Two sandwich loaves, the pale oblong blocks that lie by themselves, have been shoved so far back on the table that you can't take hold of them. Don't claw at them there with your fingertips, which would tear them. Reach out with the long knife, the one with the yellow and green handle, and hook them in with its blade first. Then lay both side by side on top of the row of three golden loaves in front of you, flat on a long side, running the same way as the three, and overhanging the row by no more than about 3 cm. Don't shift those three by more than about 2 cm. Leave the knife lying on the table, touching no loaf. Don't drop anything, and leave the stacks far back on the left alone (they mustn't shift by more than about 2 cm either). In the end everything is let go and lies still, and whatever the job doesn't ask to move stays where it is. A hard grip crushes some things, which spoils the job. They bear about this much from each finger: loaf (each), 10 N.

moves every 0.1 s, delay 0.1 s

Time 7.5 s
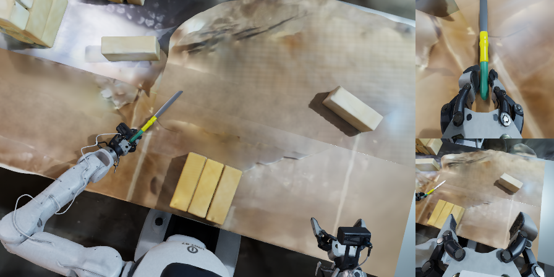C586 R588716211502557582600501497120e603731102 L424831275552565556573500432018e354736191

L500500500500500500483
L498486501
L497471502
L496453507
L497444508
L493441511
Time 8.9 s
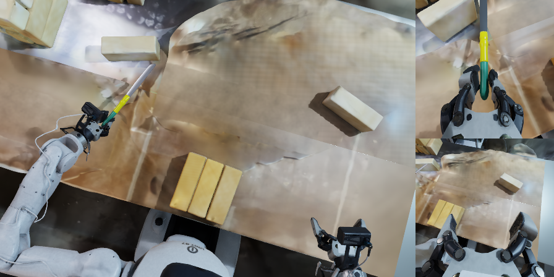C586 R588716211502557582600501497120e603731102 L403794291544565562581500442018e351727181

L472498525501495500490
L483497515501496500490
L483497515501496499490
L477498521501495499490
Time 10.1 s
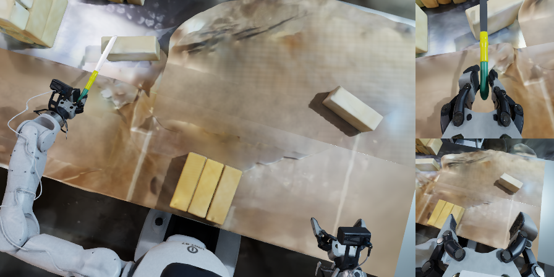C586 R588716211502557582600501497120e603731102 L376795313533564570591500457018e355734193

L474497523501494500490
L484497515501497499490
L487497513501498499490
L486497513501497500490
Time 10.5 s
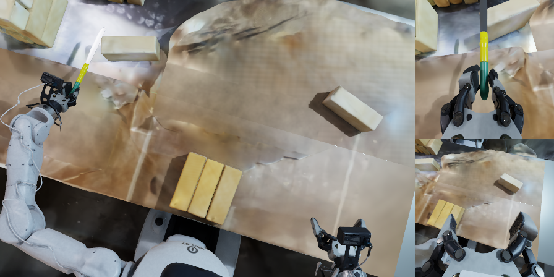C586 R588716211502557582600501497120e603731102 L368795319529563572593500463018e357737197

L487496512501497500490
L490497510500498499490
L492497509
L494496508501498500490
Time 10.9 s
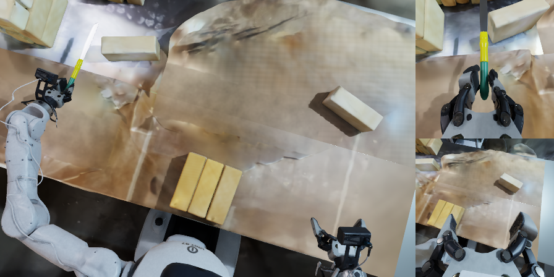C586 R588716211502557582600501497120e603731102 L363795323527564572594500465018e359738201

L495496506
L496497505
L496497505
L496497505501499499490
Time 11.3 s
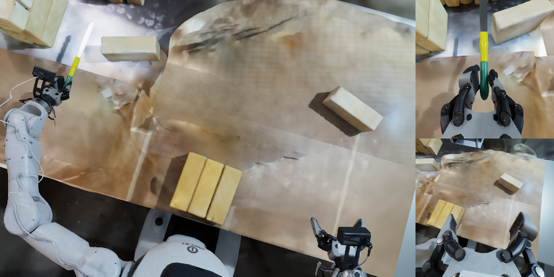C586 R588716211502557582600501497120e603731102 L361795325525564573594501467018e360739203

L496497505
L498497504
L500496503
L501496502
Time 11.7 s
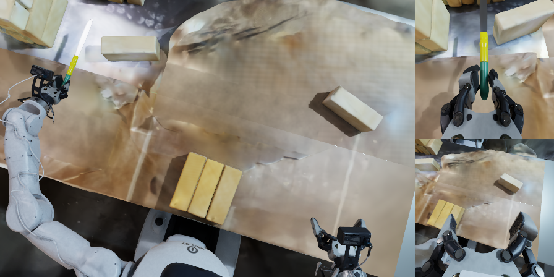C586 R588716211502557582600501497120e603731102 L360795326525563574595500468018e361740204

L501497501
L501497501
L501497501
L501498501
hold
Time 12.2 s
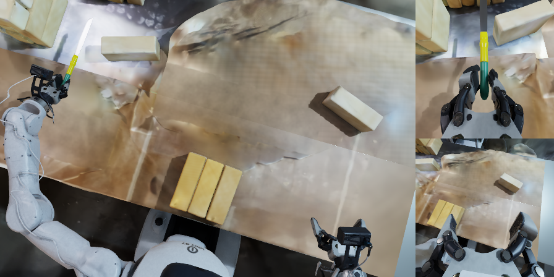C586 R588716211502557582600501497120e603731102 L360794326525563574595500468018e361740204

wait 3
L500515500
L501530500
L500526497
L499527497
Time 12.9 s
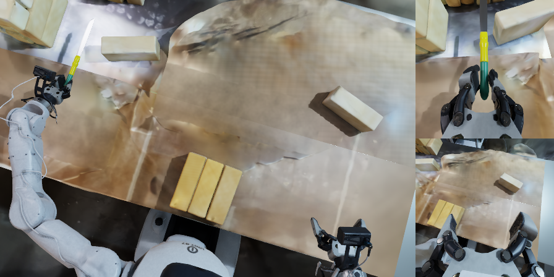C586 R588716211502557582600501497120e603731102 L360802326525563574595500468018e363743206

L499531499
L500541497
L499527498
L500527497498501500490
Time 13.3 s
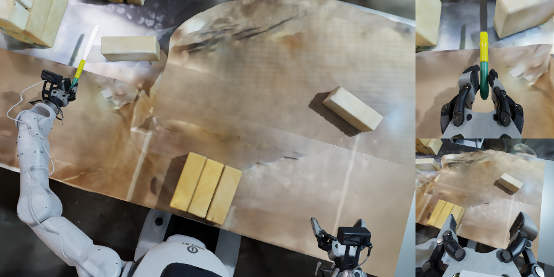C586 R588716211502557582600501497120e603731102 L361812326525562574595500468018e366747208

L503532498
L504535496499502501490
L508521493499506501490
L511508491499509500490
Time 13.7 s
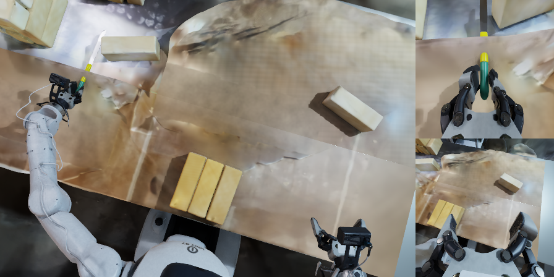C586 R588716211502557582600501497120e603731102 L363823325529563572593500462018e370752211

L506502487500509500490
L502502483500510500490
L499502478500510500490
L497502476500510501490
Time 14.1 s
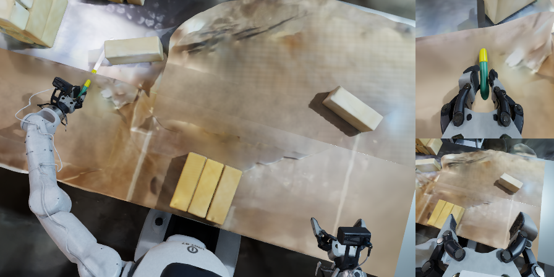C586 R588716211502557582600501497120e603731102 L365823319539562568587500450018e368751210

L499502471499508501490
L503503469499506500490
L508503468499505500490
L510504468499504500490
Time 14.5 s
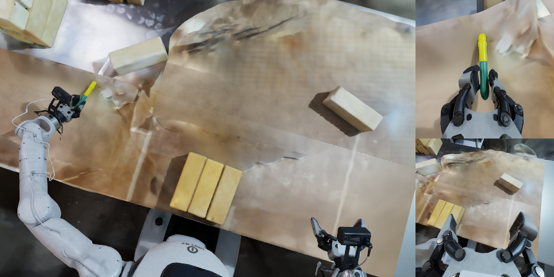C586 R588716211502557582600501497120e603731102 L365823309544563564582501443018e362748203

L513503468499503499490
L514504468
L509503479
L509503481499502500490
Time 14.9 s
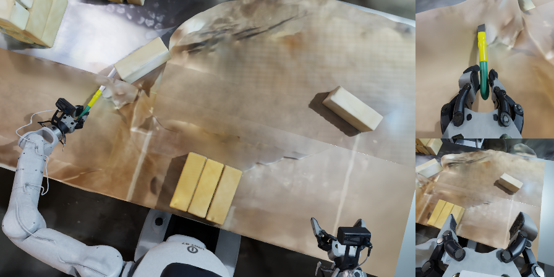C586 R588716211502557582600501497120e603731102 L370823298546563563580500441018e356740194

L509502481
L509503480
L506503487
L505503490499502500490
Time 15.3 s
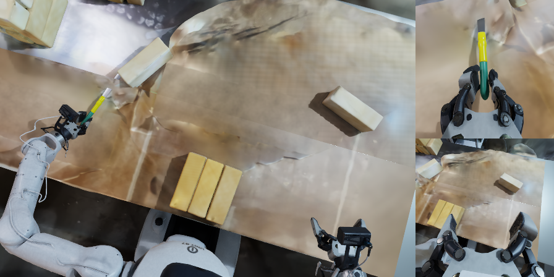C586 R588716211502557582600501497120e603731102 L373823292547563562580500440018e354736190

L505502490
L505502489
L504502490
L503502491
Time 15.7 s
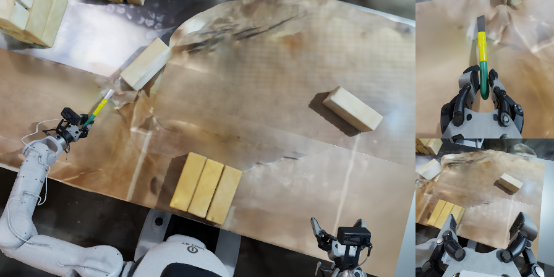C586 R588716211502557582600501497120e603731102 L375823289548563562579500439018e353735189

L503502492
L503503492
L503503492
L502502493
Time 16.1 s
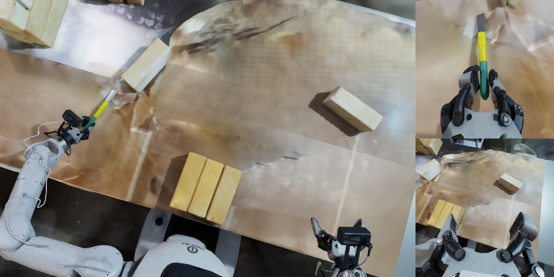C586 R588716211502557582600501497120e603731102 L376823287548563562579500439018e353733187

L501502495
L500502497
L500502498
L500502498
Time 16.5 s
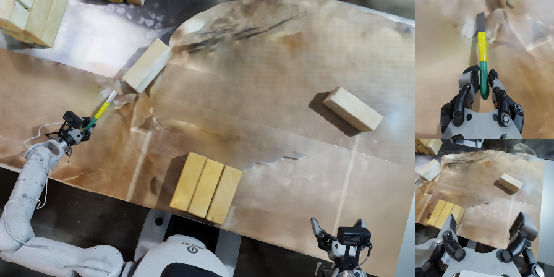C586 R588716211502557582600501497120e603731102 L376823287548563561579500439018e352733187

L500501498
hold
hold
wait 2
L490501510500504500490
